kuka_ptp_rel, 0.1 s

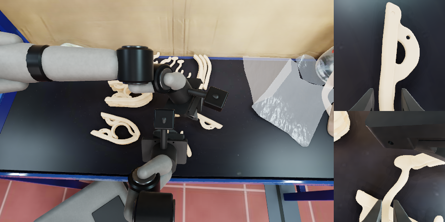R joints -20 28 -55 -101 28 29 0, 449 72 39, 48 63 -61, 80 -60 0, 9. L joints -28 25 -38 -91 0 51 -41, 539 66 44, 26 -39 -88, -86 -51 -3, 22. Camera 365 -80 550, 21 36 -91, 83 -56 -3

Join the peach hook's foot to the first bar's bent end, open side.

R: PTP_REL {A1 0.18, A2 0.17, A3 0.13, A4 -0.18, A5 -0.02, A6 0.03, A7 0.34}
R: GRIP(0.0)
L: PTP_REL {A1 -0.44, A2 0.30, A3 -0.02, A4 -0.61, A5 0.27, A6 0.49, A7 -0.16}
L: GRIP(28.1)
